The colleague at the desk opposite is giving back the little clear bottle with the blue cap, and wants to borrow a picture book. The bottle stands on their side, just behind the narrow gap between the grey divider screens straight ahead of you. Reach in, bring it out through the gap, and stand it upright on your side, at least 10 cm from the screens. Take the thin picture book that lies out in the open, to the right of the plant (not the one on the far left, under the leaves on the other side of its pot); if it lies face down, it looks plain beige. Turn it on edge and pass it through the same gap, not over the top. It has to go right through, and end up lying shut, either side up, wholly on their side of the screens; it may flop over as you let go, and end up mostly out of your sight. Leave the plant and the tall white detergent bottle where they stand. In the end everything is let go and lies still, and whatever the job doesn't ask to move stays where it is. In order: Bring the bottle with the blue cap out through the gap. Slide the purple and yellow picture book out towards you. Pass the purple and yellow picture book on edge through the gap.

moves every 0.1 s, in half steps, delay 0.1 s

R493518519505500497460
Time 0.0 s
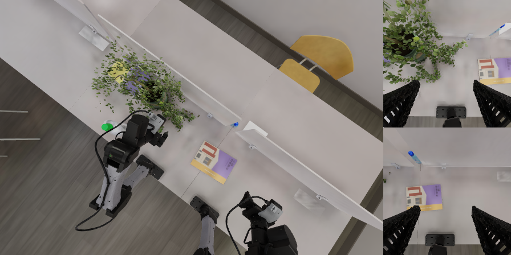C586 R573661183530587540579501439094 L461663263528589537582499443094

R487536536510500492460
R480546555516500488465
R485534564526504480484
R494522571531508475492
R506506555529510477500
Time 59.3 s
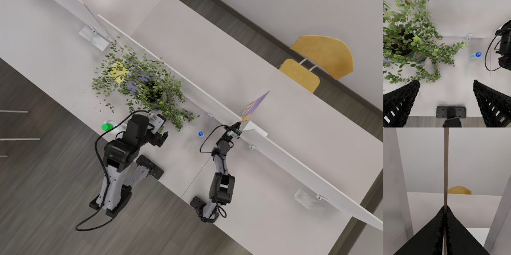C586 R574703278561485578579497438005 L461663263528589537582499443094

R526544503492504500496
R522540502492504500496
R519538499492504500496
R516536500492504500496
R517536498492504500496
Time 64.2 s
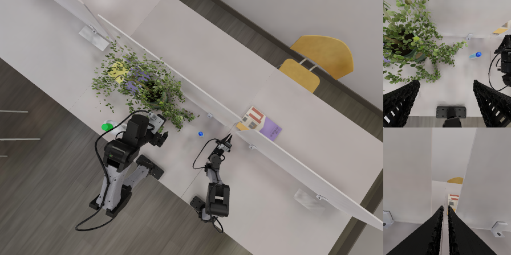C586 R561711257559499581580490441011 L461663263528589537582499443094

R486464482511500505500
R488462484512500503500
R490464489512500503500
R493468494512502503500
R495468497512502503500
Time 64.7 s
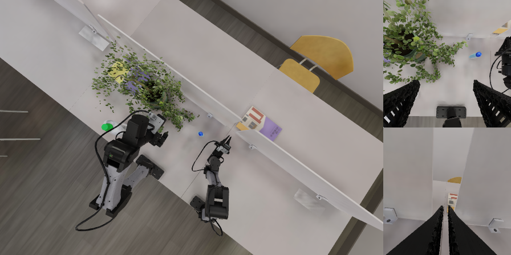C586 R559710254559499581581490442011 L461663263528589537582499443094

R495468497512502503500
R497468497512502503500
R497468497512502503500
R497472497510500503500
R499482498508500502500
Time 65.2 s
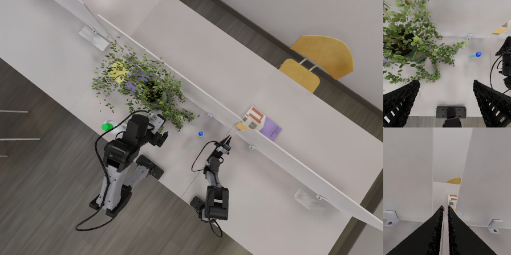C586 R559707254559497581580492441011 L461663263528589537582499443094

R501494498
hold
R500504500
R500504500
R500504500
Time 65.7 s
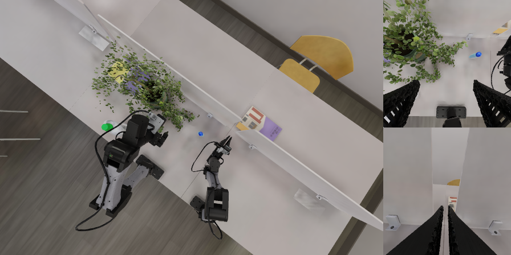C586 R558705254559495580580494441011 L461663263528589537582499443094

R500504500
R500504500
hold
hold
hold
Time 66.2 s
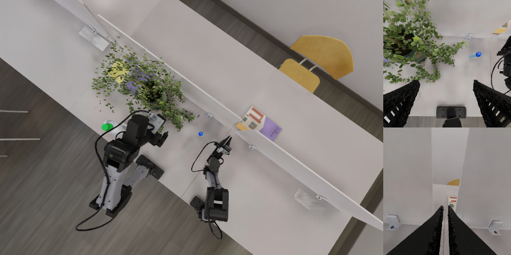C586 R558705254559495580580494441011 L461663263528589537582499443094

hold
hold
hold
hold
hold
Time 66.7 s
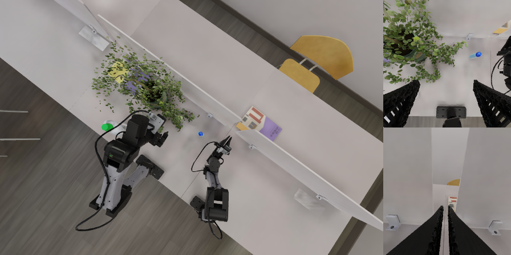C586 R558705254559495580580494441011 L461663263528589537582499443094

hold
hold
hold
hold
hold
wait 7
done
